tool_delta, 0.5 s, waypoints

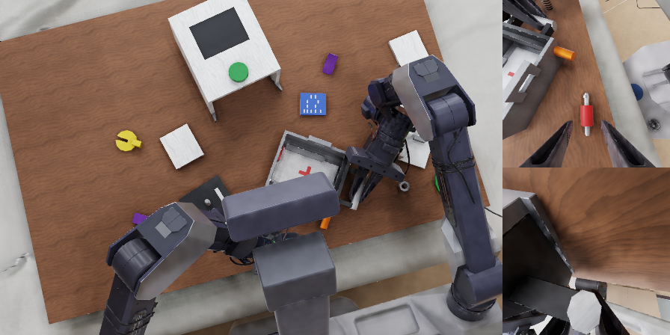R 218 1276 137, -40 48 -78, 91 25 -32, 15. L 46 1265 39, 26 96 2, 5 1 -100, 37. Camera 1342, 0 99 15, 100 0 0

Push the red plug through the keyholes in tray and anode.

R498501500499500500485 L498498532496500498501
